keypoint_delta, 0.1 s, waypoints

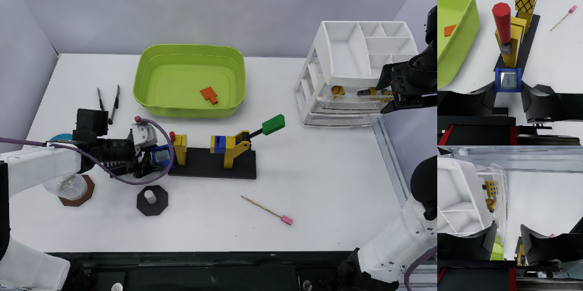R 420 479 406, 26 94 21, 3 21 -98, 59. L -149 645 320, 84 47 25, 28 2 -96, 54. Camera 704, 2 87 49, 100 -3 0

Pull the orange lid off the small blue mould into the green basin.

R501507505500498507501501498 L499506495503505474491511516
